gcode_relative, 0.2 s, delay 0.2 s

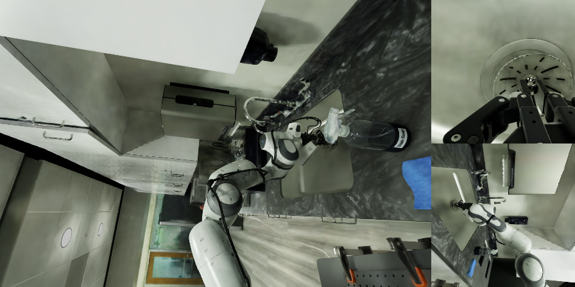R 696 142 -125, 14 4 -99, -17 98 1, 15. Camera 130 -600 555, 54 83 -14, 2 -18 -98

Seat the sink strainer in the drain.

G91 G1 X0.2 Y0.2 Z-4.3 A0.0 B0.0 C0.0 S0.2
